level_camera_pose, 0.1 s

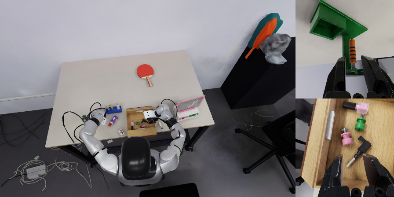R -5 990 446, -56 82 -11, -27 -6 96, 30. L -412 977 456, -63 76 17, -26 -1 -97, 23. Camera 1051, -1 84 54, 100 1 0
R499747361444582489473494596030 L397744364437576517474499403023

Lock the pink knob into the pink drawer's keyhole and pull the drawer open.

R497749361446582480463498593030 L397744364437576517474500404024
